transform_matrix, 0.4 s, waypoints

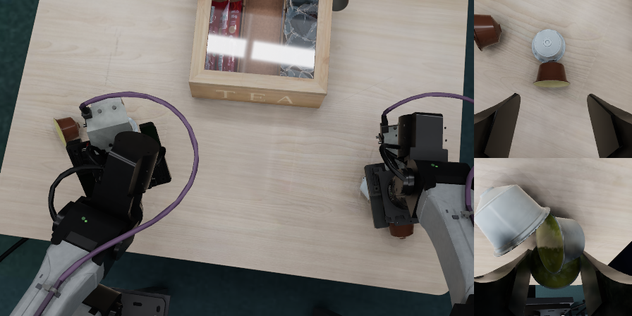R 223 -237 25, 9 -10 -99, 26 -96 12, 53. L 246 222 79, 65 27 -71, 38 -93 -1, 78. Camera 98 21 950, 20 3 -98, 14 -99 0
right matrix: 0.962 0.258 0.087 0.223 0.266 -0.959 -0.097 -0.237 0.058 0.116 -0.992 0.025; gripper: 0.053
left matrix: 0.656 0.377 0.653 0.246 0.263 -0.926 0.271 0.222 0.707 -0.006 -0.707 0.079; gripper: 0.078

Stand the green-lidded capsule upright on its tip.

right matrix: 0.962 0.244 0.126 0.206 0.257 -0.961 -0.105 -0.216 0.095 0.133 -0.986 0.047; gripper: 0.012
left matrix: 0.641 0.390 0.661 0.246 0.262 -0.921 0.289 0.225 0.722 -0.012 -0.692 0.081
